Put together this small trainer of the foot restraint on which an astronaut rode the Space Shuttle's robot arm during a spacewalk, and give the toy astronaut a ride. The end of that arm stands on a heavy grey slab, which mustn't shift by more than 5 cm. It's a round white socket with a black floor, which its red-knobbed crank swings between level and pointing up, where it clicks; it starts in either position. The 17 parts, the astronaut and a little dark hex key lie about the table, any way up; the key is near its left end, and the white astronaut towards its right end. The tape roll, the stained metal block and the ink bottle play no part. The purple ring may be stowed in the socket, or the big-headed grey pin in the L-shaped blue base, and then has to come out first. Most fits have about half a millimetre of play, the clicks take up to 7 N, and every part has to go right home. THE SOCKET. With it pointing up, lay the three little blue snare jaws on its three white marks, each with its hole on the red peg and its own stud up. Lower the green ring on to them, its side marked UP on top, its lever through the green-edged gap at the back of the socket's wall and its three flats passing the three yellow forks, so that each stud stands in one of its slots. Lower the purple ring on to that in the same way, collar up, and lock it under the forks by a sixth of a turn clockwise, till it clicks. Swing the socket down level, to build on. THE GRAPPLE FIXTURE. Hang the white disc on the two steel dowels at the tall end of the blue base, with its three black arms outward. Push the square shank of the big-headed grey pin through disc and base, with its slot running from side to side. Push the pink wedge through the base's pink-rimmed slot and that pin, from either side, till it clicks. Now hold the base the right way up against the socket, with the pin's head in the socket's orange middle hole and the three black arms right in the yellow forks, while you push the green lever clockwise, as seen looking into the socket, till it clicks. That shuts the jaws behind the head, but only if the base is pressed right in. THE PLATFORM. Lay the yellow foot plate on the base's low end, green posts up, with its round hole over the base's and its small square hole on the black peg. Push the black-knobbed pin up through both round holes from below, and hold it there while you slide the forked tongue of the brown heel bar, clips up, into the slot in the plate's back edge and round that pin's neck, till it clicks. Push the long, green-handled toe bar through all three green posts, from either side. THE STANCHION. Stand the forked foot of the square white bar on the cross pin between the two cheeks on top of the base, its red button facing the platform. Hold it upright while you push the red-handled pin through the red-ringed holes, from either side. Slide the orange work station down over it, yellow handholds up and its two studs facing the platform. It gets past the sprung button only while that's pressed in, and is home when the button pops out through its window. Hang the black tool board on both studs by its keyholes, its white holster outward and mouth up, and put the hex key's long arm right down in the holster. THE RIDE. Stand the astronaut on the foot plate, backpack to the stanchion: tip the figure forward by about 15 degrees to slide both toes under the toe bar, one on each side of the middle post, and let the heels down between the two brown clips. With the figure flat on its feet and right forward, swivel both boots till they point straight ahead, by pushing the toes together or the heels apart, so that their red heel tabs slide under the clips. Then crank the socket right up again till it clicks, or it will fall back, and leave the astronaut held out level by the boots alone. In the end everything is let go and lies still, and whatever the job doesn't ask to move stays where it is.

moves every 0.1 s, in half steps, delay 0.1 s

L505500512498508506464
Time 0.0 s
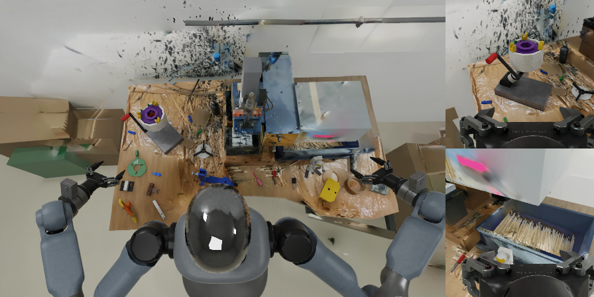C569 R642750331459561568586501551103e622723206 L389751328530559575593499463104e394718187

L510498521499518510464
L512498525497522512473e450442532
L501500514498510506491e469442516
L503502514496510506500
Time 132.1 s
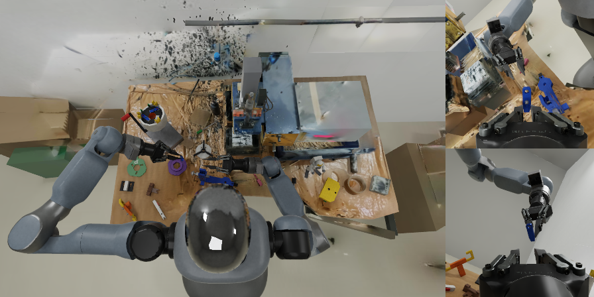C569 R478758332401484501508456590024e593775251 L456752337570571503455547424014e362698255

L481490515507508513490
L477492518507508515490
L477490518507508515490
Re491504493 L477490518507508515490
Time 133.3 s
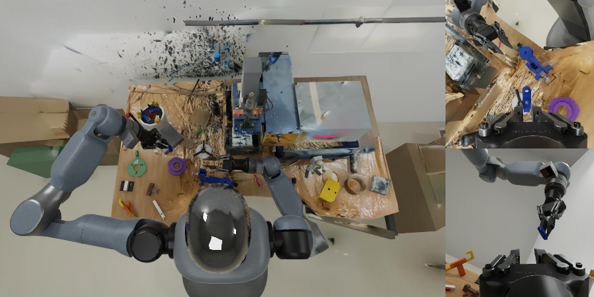C569 R478758332401484501508456590024e591776250 L444747348547588504431540440014e363693267

L482494523507508513490
L484496521505506512490e505476518
L482496521505506512490e505474516
L480498524505506514490
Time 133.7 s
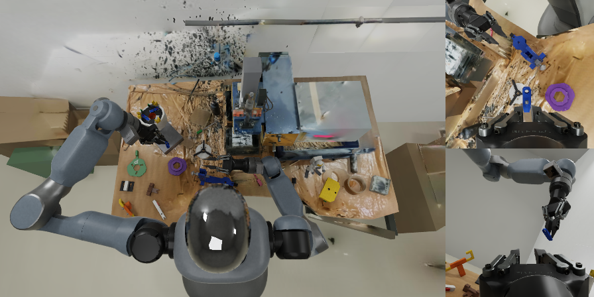C569 R478758332401484501508456590024e591776250 L440746352540591506425537445014e364690271

L480500524505506514490
L482500523505506512490
L482498523505506512490
L487500515503504508490e505476508
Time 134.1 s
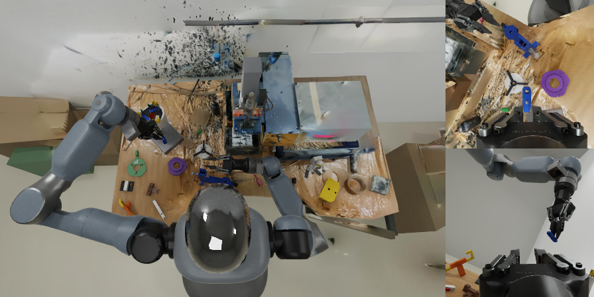C569 R478758332401484501508456590024e591776250 L437746357532594508419532450014e365687275

Re492504495 L487500517505504508490e507472508
Re492504495 L484500523505504510490
L482500525505506512490
L482500525505506512490
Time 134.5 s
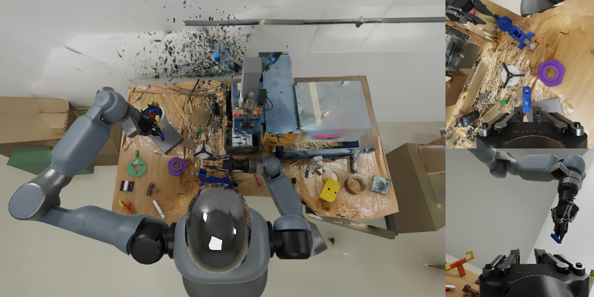C569 R478758332401484501508456590024e590776250 L434745361527596510416529455014e367683277

L482500523505506512490
L484500521503504510490e511468511
L484502521503504510490e513464511
L482500525505504512490
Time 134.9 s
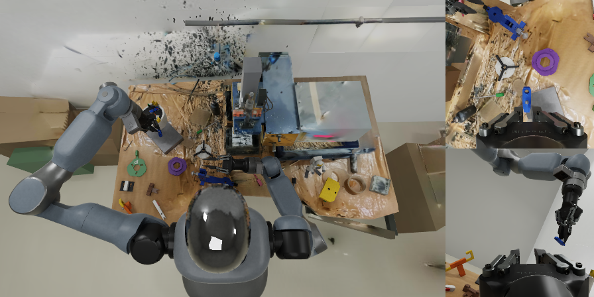C569 R478758332401484501508456590024e590776250 L432745365521597512412524458014e368679280

L484502527505504512490
L486502525505506510490
L484504525505506510490e513472511
L484504525503504510490e515466511
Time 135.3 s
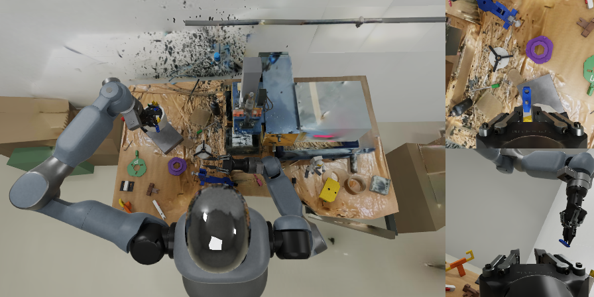C569 R478758332401484501508456590024e590776250 L429746371514598515409519463014e371675283

L485500517503502508490
L487502519503502508490
L486504523503504508490
L486504525503506510490e515474513
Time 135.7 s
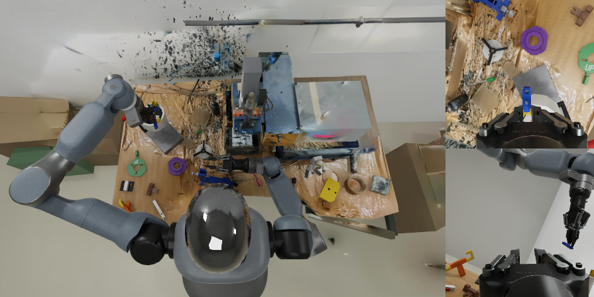C569 R478758332401484501508456590024e590776250 L426745375510598517407515466014e373671285

L484506525505504510490e517470511
L484502525505504510490
L484502523503504508490
Re492504495 L488504523503504508490
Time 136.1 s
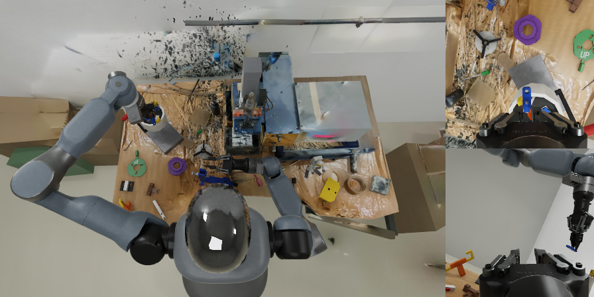C569 R478758332401484501508456590024e590777249 L424745381504598520405510470014e376667288

Re492504495 L491506517502502506490
L493508513502502506490e511484507
L493510515e513482507
L491508513500502506490
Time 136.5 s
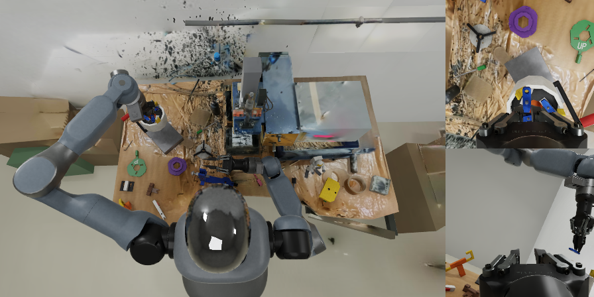C569 R478758332401484501508456590024e589777249 L423746384501598522404507472014e377665289

L489508513
L493510511500502504490
L493512509
L495510508500502504490
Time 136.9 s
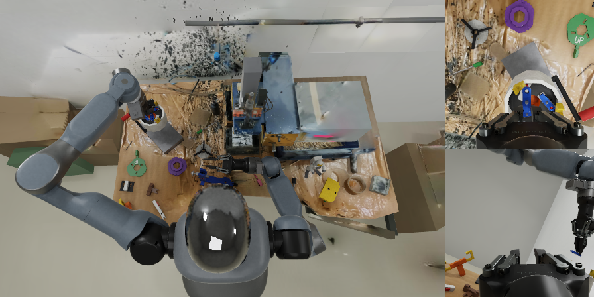C569 R478758332401484501508456590024e589777249 L421747387499597523404505473014e379664291

L495510508
L496508506502502502490
L496508506
L496508506500500502490e506490506
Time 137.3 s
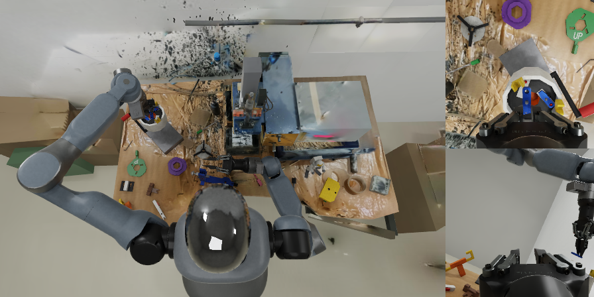C569 R478758332401484501508456590024e589777249 L420748388497597524403504474014e379664292

L496508506500500504490e511490507
L493504509
L494506506500502504490
L494508506
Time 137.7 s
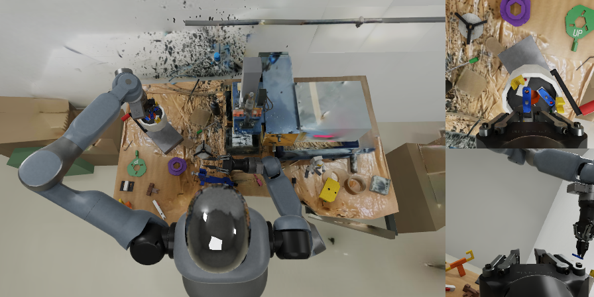C569 R478758332401484501508456590024e589777249 L420749390495597525403502475014e380663293

L496510506
L494508506500500502490
L496506504
L498506502
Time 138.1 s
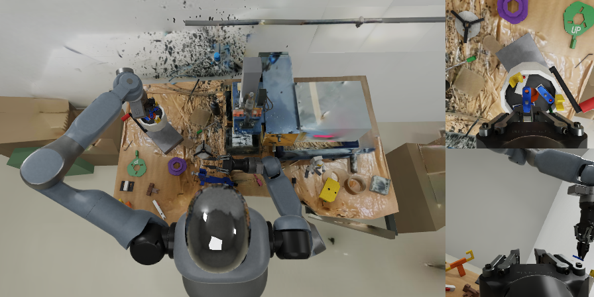C569 R478758332401484501508456590024e589777249 L419750391495597525403501475013e381663294

L498504500
L498504500
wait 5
L500510500500502502490
L500518500
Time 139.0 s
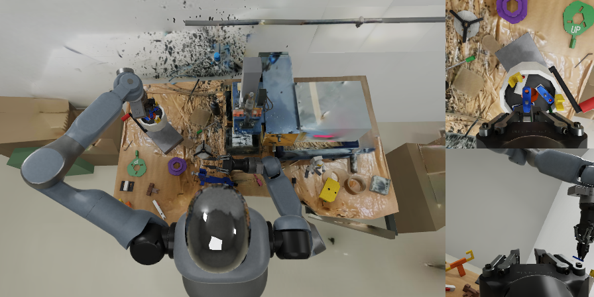C569 R478758332401484501508456590024e589777249 L419751392494597525403500475013e381664294

L502518498
L502518498
L500518498498500502490
L500520496
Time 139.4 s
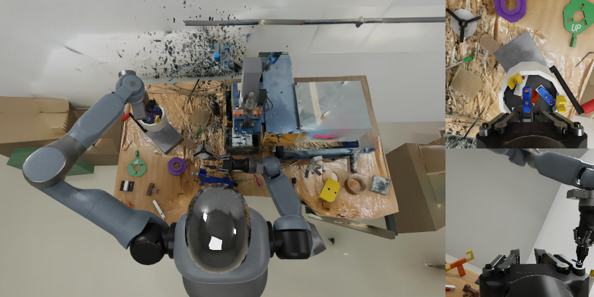C569 R478758332401484501508456590024e589777249 L419754392494597525403500476013e381665295

L500512498
L500512498
L500512498
L500514498e504492502
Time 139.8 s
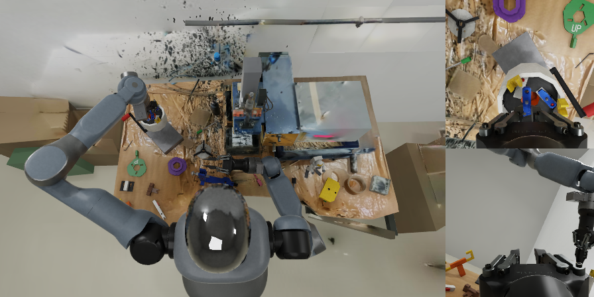C569 R478758332401484501508456590024e589777249 L419756392493597525403499476013e381665296

L500514498e506490502
L498508500
L498506500
L500508498
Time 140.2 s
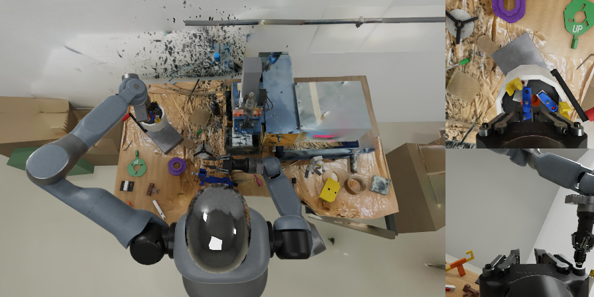C569 R478758332401484501508456590024e589777249 L419759392493597524403499476013e382664297

L500510496
L502510496
L504510496
L504510494
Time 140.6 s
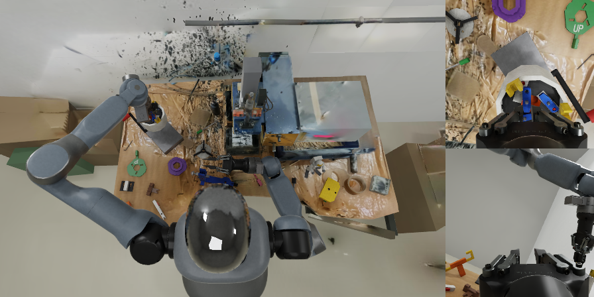C569 R478758332401484501508456590024e589777249 L419760392493597525403499476013e382665297

L504508494
L504506494e506488500
L506506494e506486500
L506502494
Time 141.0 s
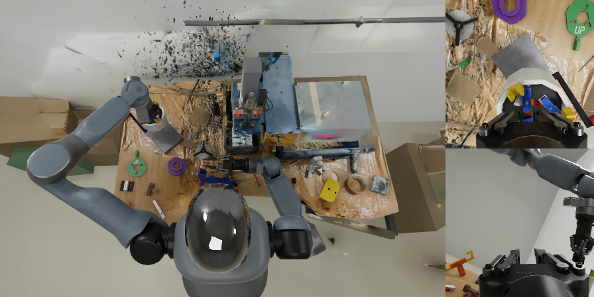C569 R478758332401484501508456590024e589777249 L420762391493597524403499476013e382664297

L504502496
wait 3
L500502498
L502504498
L502506500
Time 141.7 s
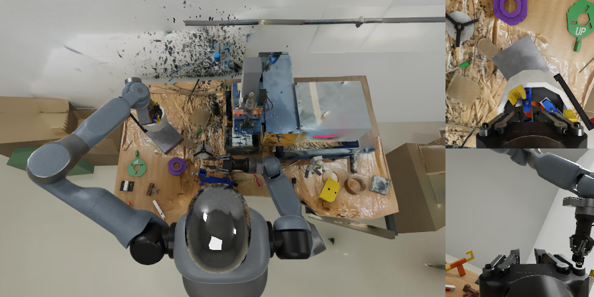C569 R478758332401484501508456590024e589777249 L420762390493597524403499476013e383663297

L500506500
L500508498
L500508498
L500508498
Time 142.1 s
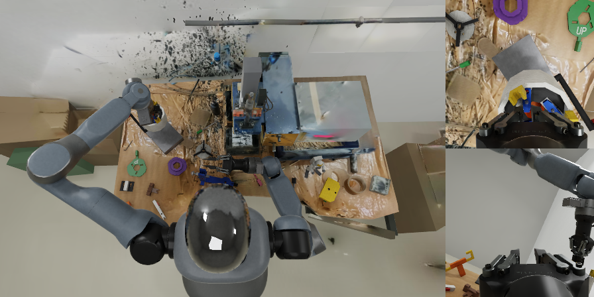C569 R478758332401484501508456590024e589777249 L420763390493597525403499476013e383663297

L500506498e506490502
L500504498e506490502
hold
hold
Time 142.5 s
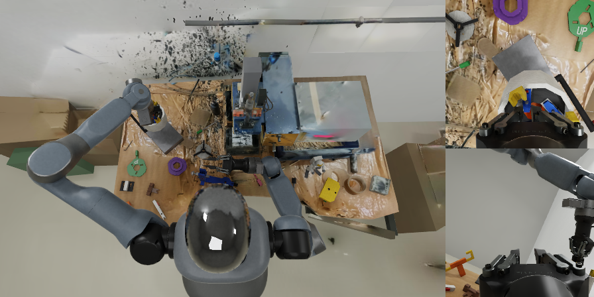C569 R478758332401484501508456590024e589777249 L420763390493597525403499476013e383663297

hold
hold
L500502500500500500514
hold
hold
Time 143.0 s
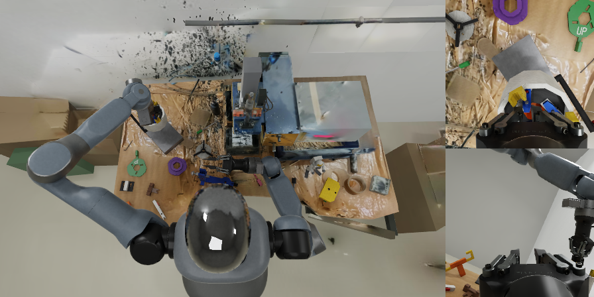C569 R478758332401484501508456590024e589777249 L420764390493597524403499476022e383663297

L502500502500500500494
L500500500500500500491
L500500500500500500493
hold
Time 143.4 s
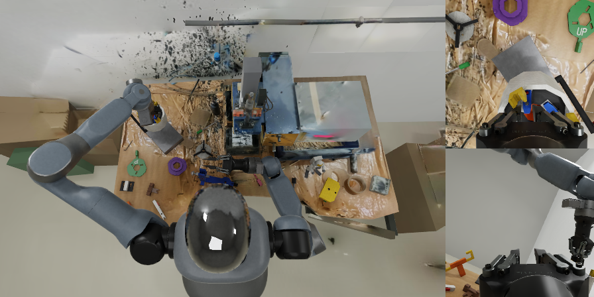C569 R478758332401484501508456590024e589777249 L420764390493597524403499476017e383662297

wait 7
L498498504
L497498508
L497498510
L499500508
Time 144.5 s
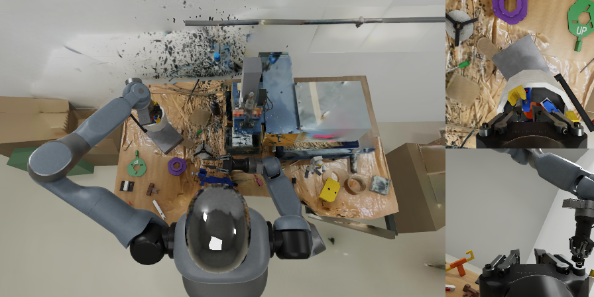C569 R478758332401484501508456590024e589777249 L420764391493597524403499476017e384663298

L504498506500512500500
L508500503500526500500
L508500501500520500500
L508502499500520500500e502492496
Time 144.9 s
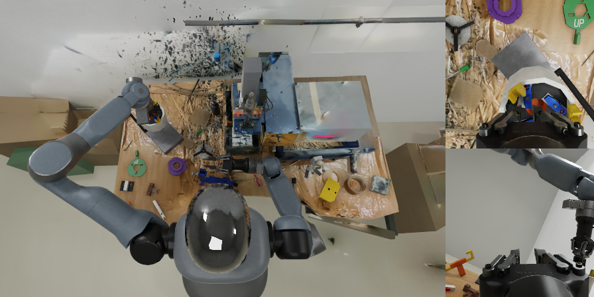C569 R478758332401484501508456590024e589777249 L421764392495597525401498487017e384662298

L510500501500528500500e526454498
L504498498500522500500
L500496498498520502500
L506498498498526500500e567422507
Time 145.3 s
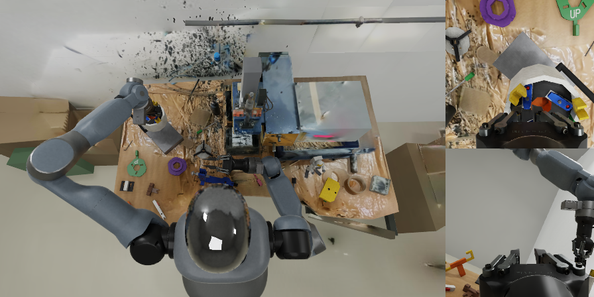C569 R478758332401484501508456590024e589777249 L423764392501597525400499506017e388655298

L504498500500520500500
L496498498500506500500
L498500498e510490501
Le510490501
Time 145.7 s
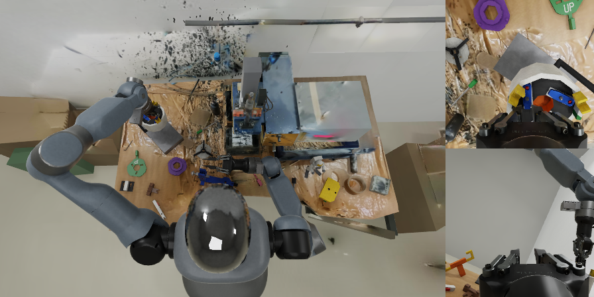C569 R478758332401484501508456590024e589777249 L424764392503597525401499514017e394648298

hold
hold
hold
hold
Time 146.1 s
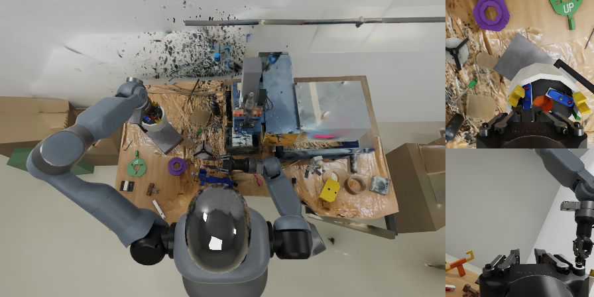C569 R478758332401484501508456590024e589777249 L424764392503597525401499514017e397644297

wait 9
L495458488
L490418477
L491436487e556432470
L490482495
L496508494
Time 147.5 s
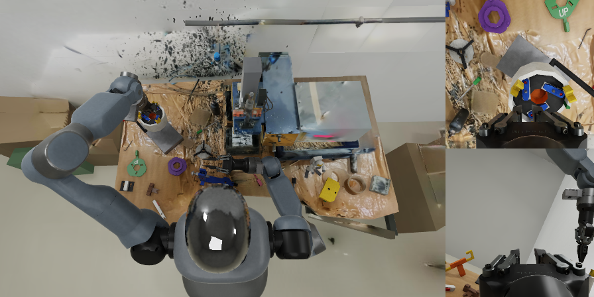C569 R478758332401484501508456590024e589777249 L422753389503597525401499514017e404636293

hold
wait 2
L491496493500498500507
L483490485500496500507
L477486484502496502505e525472480
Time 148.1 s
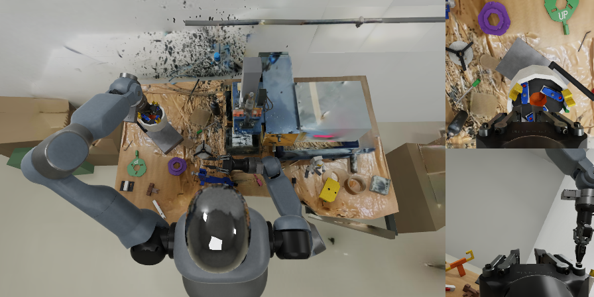C569 R478758332401484501508456590024e589777249 L422753388503597525401499513020e404635293

L477486484e537466483
L477486482500496502500
L475486482
L479486484500496500500
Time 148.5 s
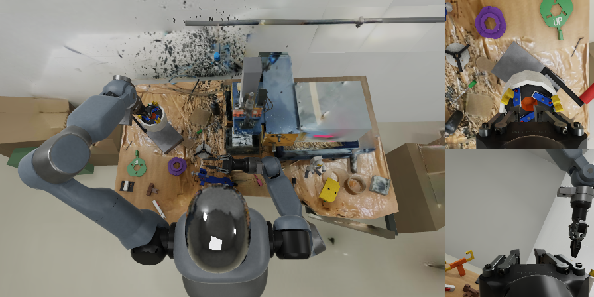C569 R478758332401484501508456590024e589777249 L417750384501597526401499511023e409630289

L479494484e535474489
L479504482502496500500e546472496
L472506480500494502500
L474508478
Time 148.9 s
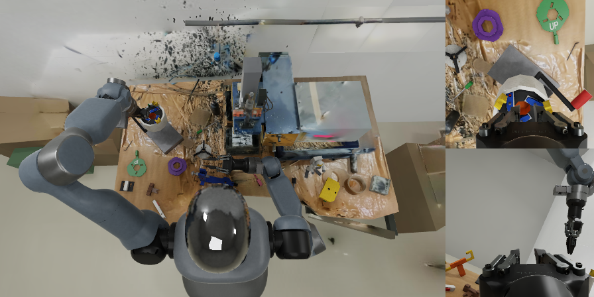C569 R478758332401484501508456590024e589777249 L413750382501596526400499508023e413627287

L479506482500496500500e520488494
L477508482e528484498
L475508482500496502500
L483504487
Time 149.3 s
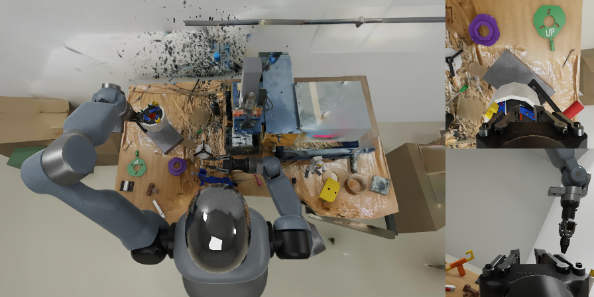C569 R478758332401484501508456590024e589777249 L408752378500597526400499505023e415625286

L489508491
L485514489502498500500e523494508
L479520484500496500500e527494510
L481522481
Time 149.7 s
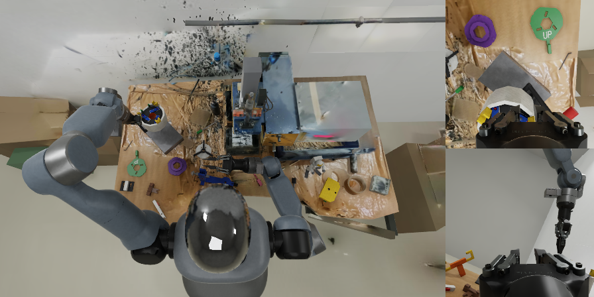C569 R478758332401484501508456590024e589777249 L406754376500596527400499504023e417624286

L481522483500496500500
L483522483
L483522483498496500500e507502508
L487514489e515500511
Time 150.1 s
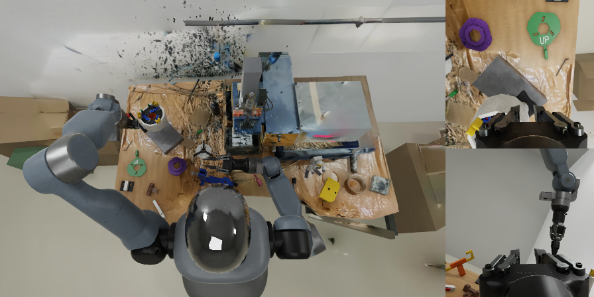C569 R478758332401484501508456590024e589777249 L402758373499596527400499501023e417625287

L489516491
L487522489500498500500
L485528485
L485528485500496500500
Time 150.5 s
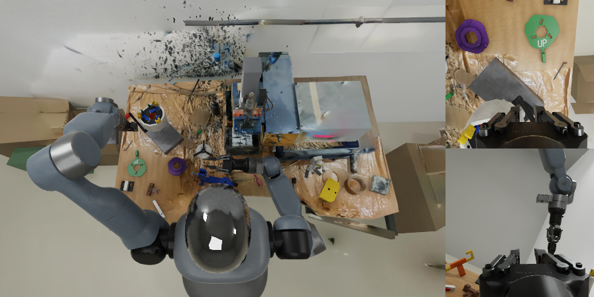C569 R478758332401484501508456590024e589777249 L400761372499596527400499500023e417625289

L485526487
L487526485
L485526487498498502500e497508512
L489518491e503504512
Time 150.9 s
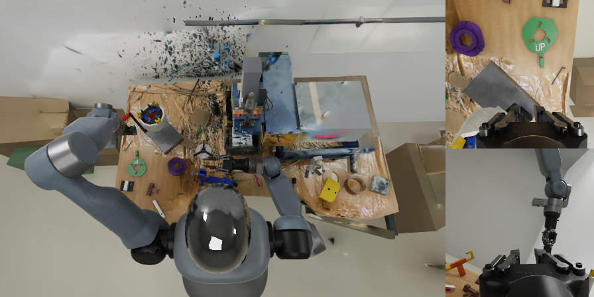C569 R478758332401484501508456590024e589777249 L397767369498596527400499498023e415627290

L491518491498498500500
L489522491
L487528489500496500500
L487530487
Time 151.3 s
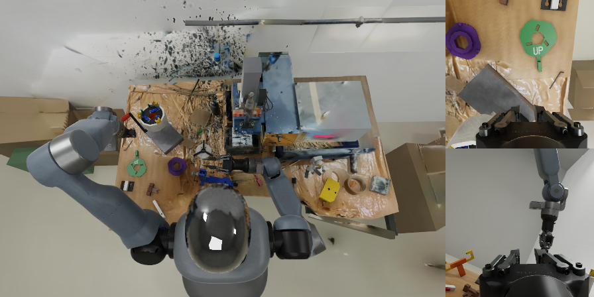C569 R478758332401484501508456590024e589777249 L395770368498596527400499497023e414628292

L487530487
L487528487498498500500
L485528489
L489518493
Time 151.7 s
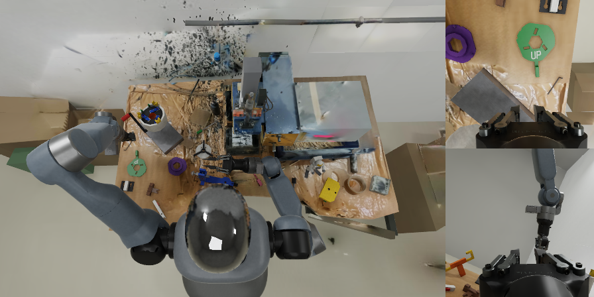C569 R478758332401484501508456590024e589777249 L393776366498596527400499495023e412631294

L489518493500498500500
L490522495
L487530487498496500500
L487530487
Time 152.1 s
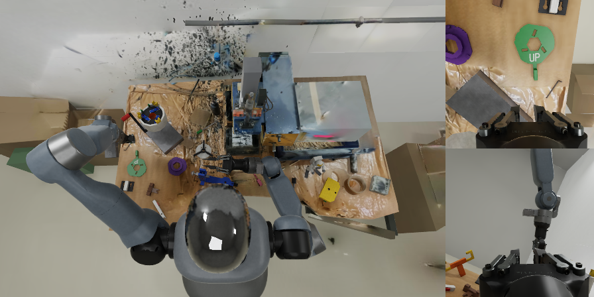C569 R478758332401484501508456590024e589777249 L391781364498596527400499494023e409633295

L487528491
L487528491
L485526491500498502500
L489518493e482512499
